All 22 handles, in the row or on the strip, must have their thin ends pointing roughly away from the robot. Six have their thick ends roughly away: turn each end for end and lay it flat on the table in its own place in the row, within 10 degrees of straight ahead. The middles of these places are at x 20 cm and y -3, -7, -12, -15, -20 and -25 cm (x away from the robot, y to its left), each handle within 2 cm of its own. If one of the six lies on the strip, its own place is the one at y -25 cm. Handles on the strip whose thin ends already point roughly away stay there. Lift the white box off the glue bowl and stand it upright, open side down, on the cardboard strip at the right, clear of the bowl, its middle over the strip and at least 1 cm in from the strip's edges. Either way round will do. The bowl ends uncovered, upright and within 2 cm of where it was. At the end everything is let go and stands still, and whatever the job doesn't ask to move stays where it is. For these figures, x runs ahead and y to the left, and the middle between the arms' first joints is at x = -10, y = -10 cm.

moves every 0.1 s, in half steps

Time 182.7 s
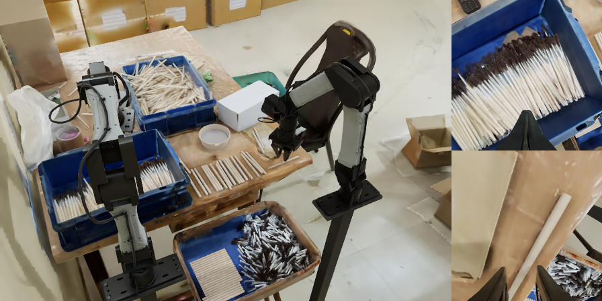C542 R550742505498600502586503449026 L427682464500591541600501498000

R490482512512338498500
R489480510512334498500
R489480510512334498500
R489482510512334498500
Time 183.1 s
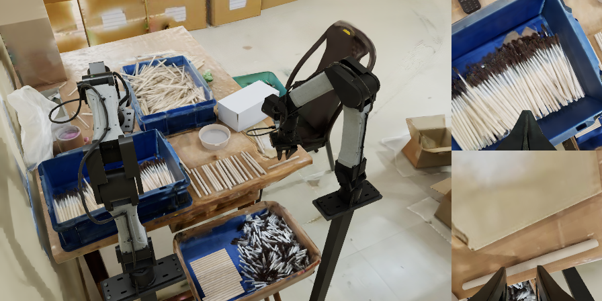C542 R550742504499600503597501523026 L427682464500591541600501498000

R489482510512334498500
R489482510512332498500
R488480511512332498500
R489482510512332498500
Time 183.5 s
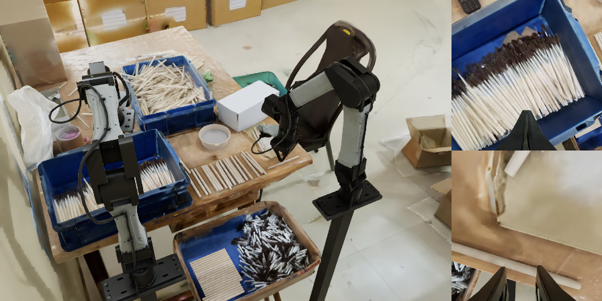C542 R551742504499600504552497585026 L427682464500591541600501498000

R488480511512334498500
R489482510512334498500
R490482512512334498500
R489482510512378501500
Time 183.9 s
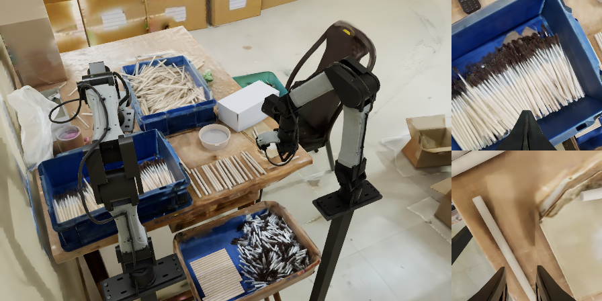C542 R551742504499600505479495598026 L427682464500591541600501498000

R488482511508422503500
R488480511507458505500
R488482511506478506500
R488482511505488509500
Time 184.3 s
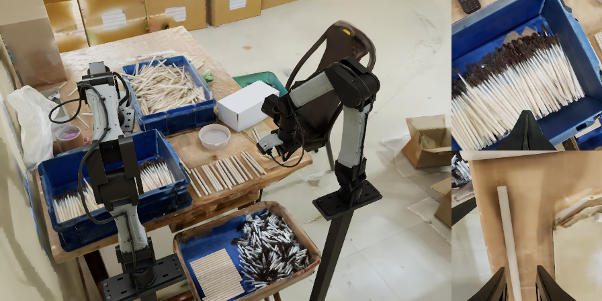C542 R552742505499600505457495590026 L427682464500591541600501498000

R488482511505492509500
R488480511505494509500
R488480511505496509500
R488482511505498509500
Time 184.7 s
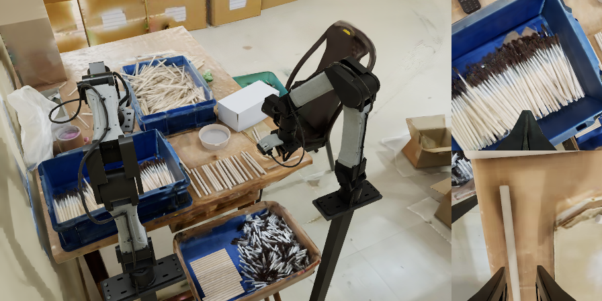C542 R552742505499600505455495589026 L427682464500591541600501498000

R487482509505498509500
R488482511505498509500
R488480511505498509500
R488482511505498509500
R488480511505498509500
R488482511505498509500
R488480511505498509500
R487482509505498509500
R488482511505498509500
R488480511505498509500
R488480511505498509500
R488480511505498509500
R487482509505498509500
R488482511505498509500
R489482508504498507500
R489484508504498507500
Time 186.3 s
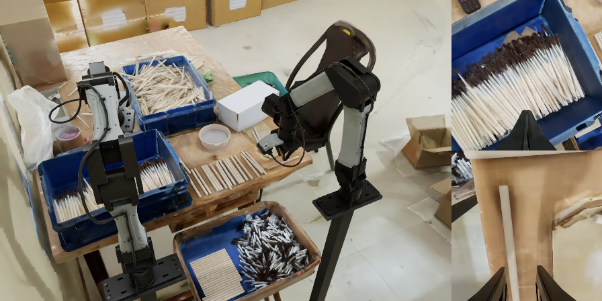C542 R552742505499600506455494589026 L427682464500591541600501498000

R489484508504500507500
R492490506502500504500
R496494505499500503500
R496498502497500499500
R496500502
R498504501
R499510498496500497500
R501514497494500497500
R503516494493500495500
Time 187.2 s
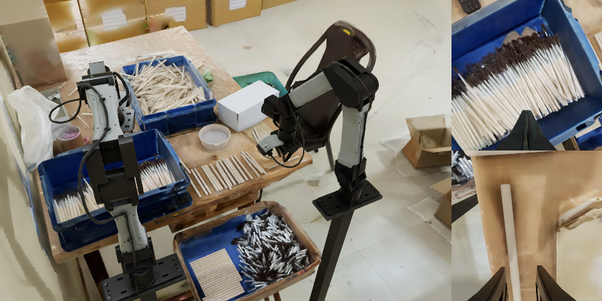C542 R552743504500600504455497589026 L427682464500591541600501498000

R502516495493500495500
R501512497494500497500
R502514495494500497500
R502514495494500497500
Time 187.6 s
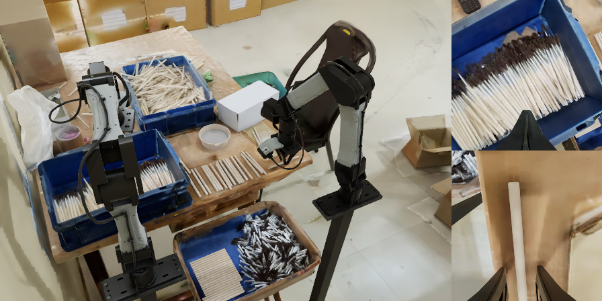C542 R553746503503600501455500589026 L427682464500591541600501498000

R502514495494500497500
R502514495494500497500
R500500500500500500500
hold
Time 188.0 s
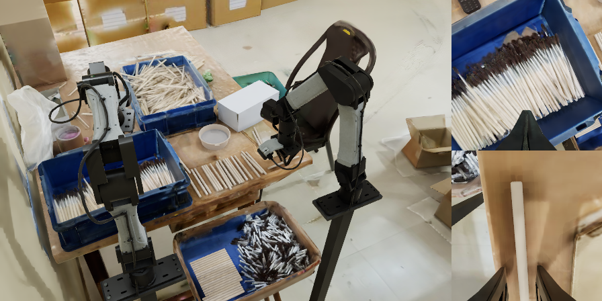C542 R553746503504600500455502589026 L427682464500591541600501498000

R500498500
R500496500
R499494498
R499492498
R499492498
R502494499500500500474
R502492499500500500474
R500492500500500500490
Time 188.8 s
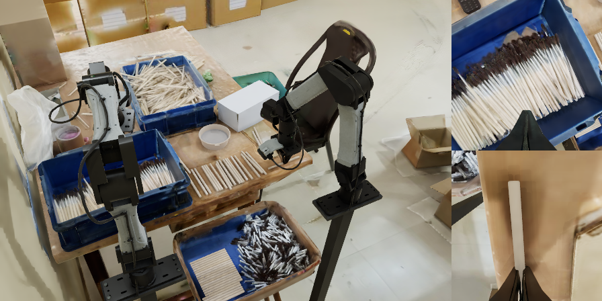C542 R554746503504600501455502589005 L427682464500591541600501498000

R499492498
R499492498
R499492498
R490470507506500508496
R483448518515500515496
R476422526523500522496
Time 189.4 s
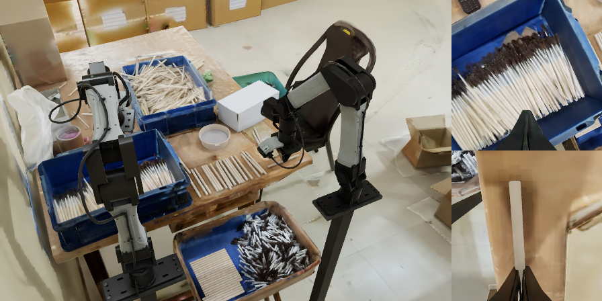C542 R553743504501600504455497589005 L427682464500591541600501498000

R470406529527500526496
R464432512518516517496
R456462498507532510496
R437486483497546504496
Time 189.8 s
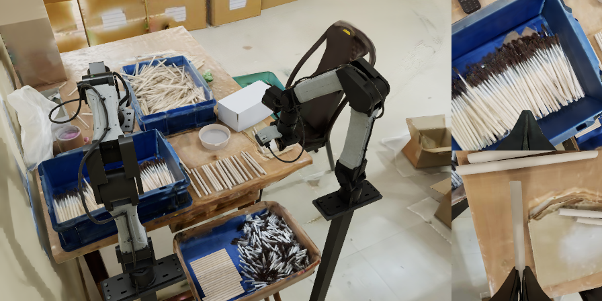C542 R548734506494599514462485591005 L427682464500591541600501498000

R422494476492554502496
R414498473492562502496
R414498473492566502496
R414496471492568502496
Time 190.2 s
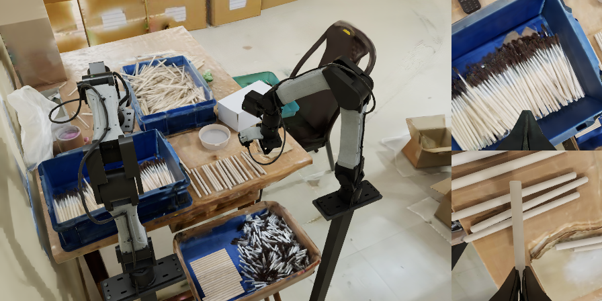C542 R534734502497599512485488598005 L427682464500591541600501498000

R416496470490568503496
R416498470490568503496
R418498469490568503496
R416500465490566503496
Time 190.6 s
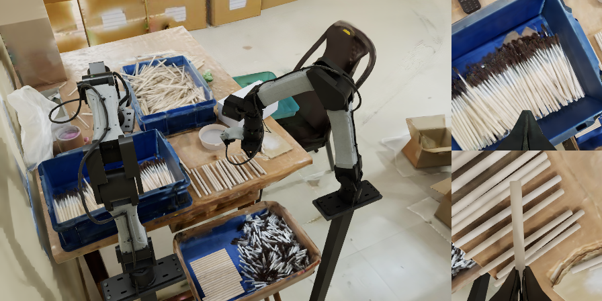C542 R520734498499600509514491599005 L427682464500591541600501498000

R415500463488566504496
R414500462489566506496
R414500462488566507496
R416500461488564507496
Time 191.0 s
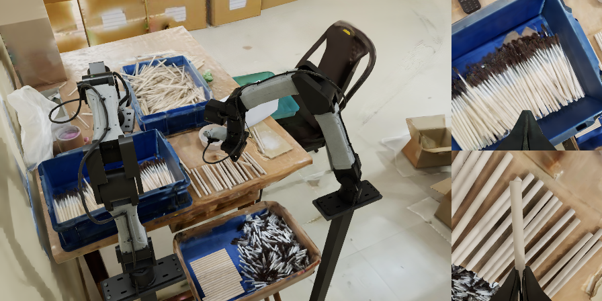C542 R506734493499600507542494591005 L427682464500591541600501498000

R413500460488564507496
R413502460489564506496
R415502459489564506496
R420504461490564507496
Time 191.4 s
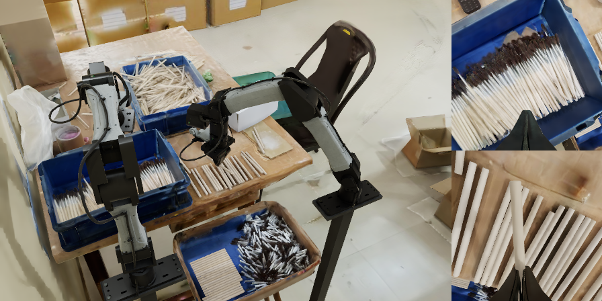C542 R491734488497600504566499575005 L427682464500591541600501498000

R429504463489562506496
R450502474493548504496
R459502479493548504496
R466504482493550504496
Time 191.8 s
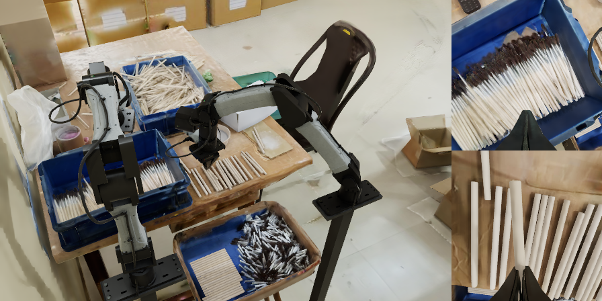C542 R483734484494600502582503557005 L427682464500591541600501498000

R474514484494540501496
R484524486495526498496
R496530488495514496496
R499526489495506496496
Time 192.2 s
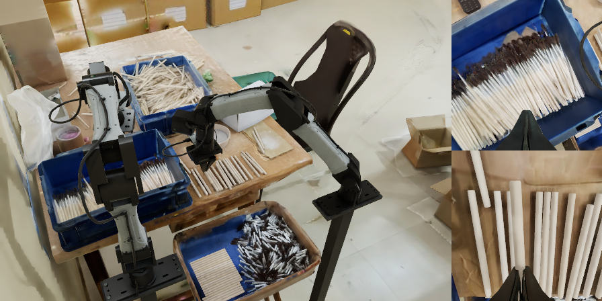C542 R481736484496600502589503546005 L427682464500591541600501498000

R497524490
R497524490498502496496
R500528491497500495496
R500532491497500495496
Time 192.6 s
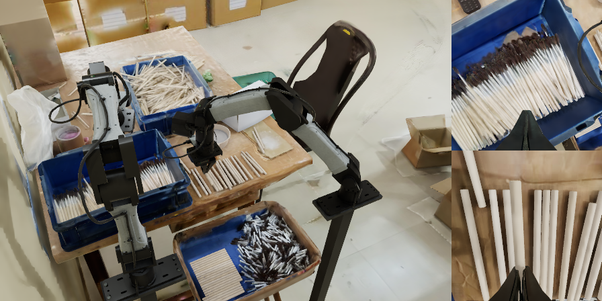C542 R482738483497600501589502545005 L427682464500591541600501498000

R498526492
R496516493
R495512491
R495510491
R494510492
R494510492
R494510492
R494510492
R494510494
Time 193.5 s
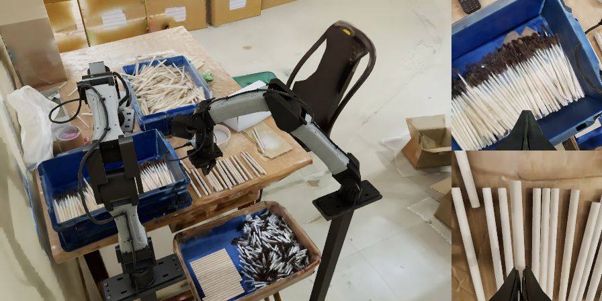C542 R482740483499600501589501545005 L427682464500591541600501498000

R494510494
R495506496
R494502497
R494500497
R495500498
R495500498
R495500498
R495500498
R495500498
R495500498
R495500498
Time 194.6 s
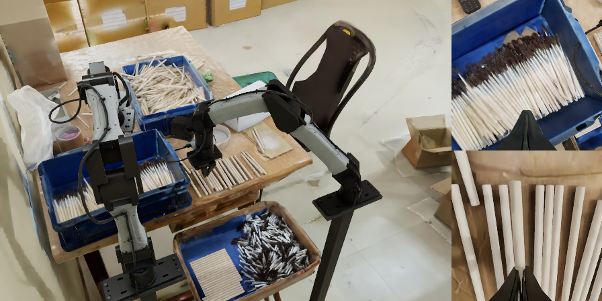C542 R482741482499600500589501545005 L427682464500591541600501498000

R496500500
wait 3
R501504497499500498496
R503508494
R503508494498500496496
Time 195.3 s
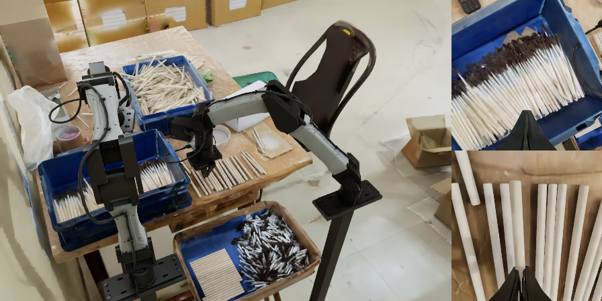C542 R482742482499600500589501545005 L427682464500591541600501498000

R506512494
R507516496499500494496
R508518498499500494496
R510518497499500494496
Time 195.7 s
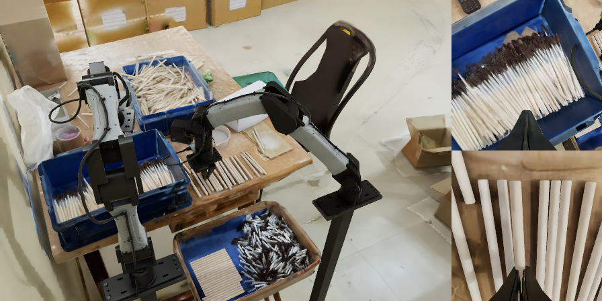C542 R482744481501600499589499545005 L427682464500591541600501498000

R510516497499500494496
R508512498
R510516497499500494496
R510518497499500494496
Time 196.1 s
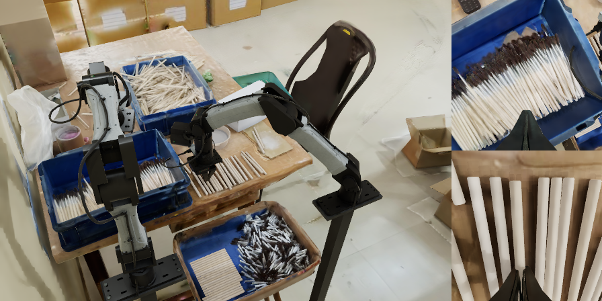C542 R483746481503600499589498545005 L427682464500591541600501498000

R510518497499498494496
R512518496499498494496
R512524496498498492496
R500500500500500500496
hold
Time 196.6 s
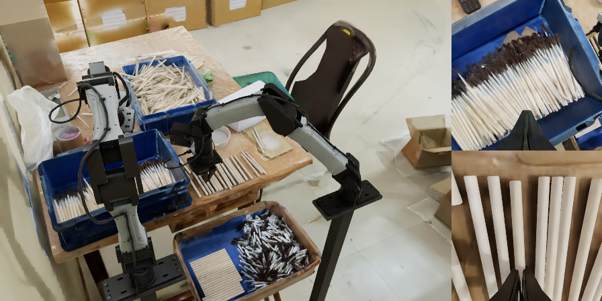C542 R483746481503600498589498545005 L427682464500591541600501498000

hold
hold
R500500500500500500514
R500500500500500500505
hold
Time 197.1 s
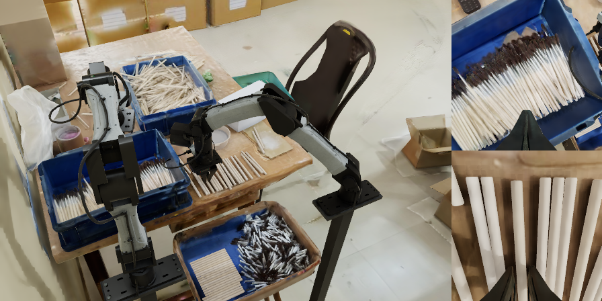C542 R483746481503600498589498545011 L427682464500591541600501498000

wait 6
R494474501501500506500
R488446504504500512500
R480416506506500520500
R474384507508500528500
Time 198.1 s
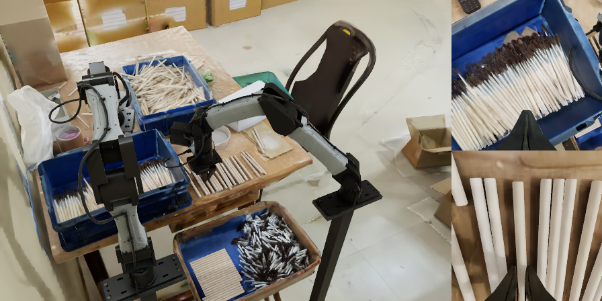C542 R482744481501600499589500545009 L427682464500591541600501498000

R458390524509498534508
R448414539511494535508
R435450557510492531505
R425470569510492528500
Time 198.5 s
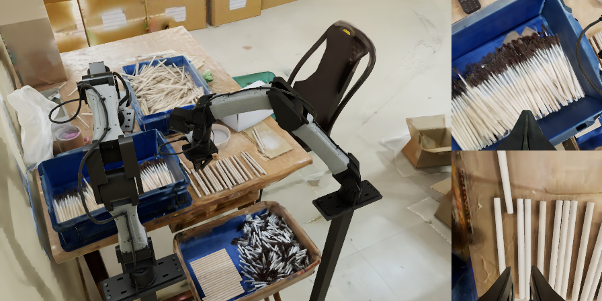C542 R475734485487599502588510547016 L427682464500591541600501498000

R425480576510492527500
R432498577508492523500
R437506569508490519500
R442502558507492517500
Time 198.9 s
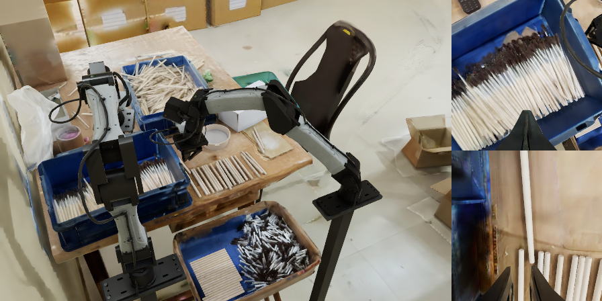C542 R464734495477597505585518549016 L427682464500591541600501498000

R447494553507490521500
R456490546507490521500
R466488538507492521500
R473500530506494515500
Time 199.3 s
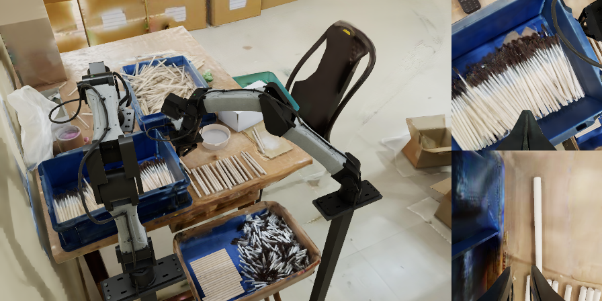C542 R460734500470595507582523552016 L427682464500591541600501498000

R481510519503496510500
R489520513
R495524512501498502500
R497524511500498500500
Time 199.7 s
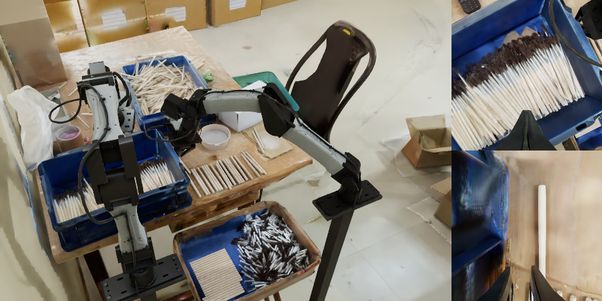C542 R458735501468595507582524553017 L427682464500591541600501498000

R499526512
R499526512502498499500
R499522512502498499500
R498520510
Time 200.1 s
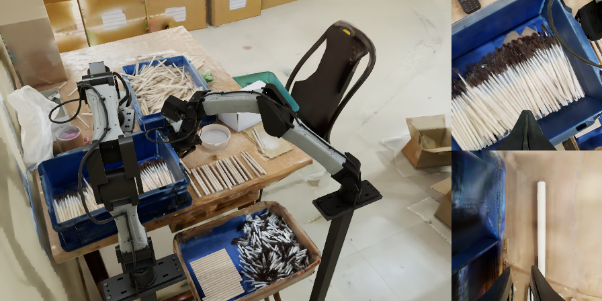C542 R459737501469595506582524553017 L427682464500591541600501498000

R498520510
R498520510
R499520512
R499520512
R500520509
R501520511
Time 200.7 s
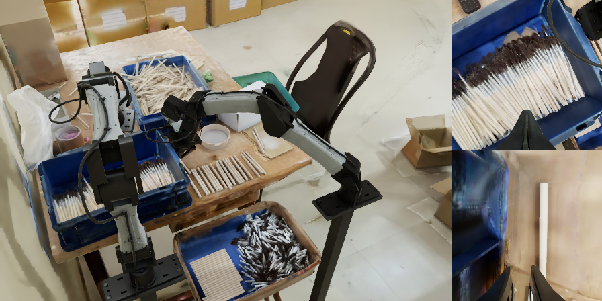C542 R458737501468595505581524554017 L427682464500591541600501498000

R501520511
R503520510
R506522515
R508524520501504497500
R512526523503506496500
R515526528502506495500
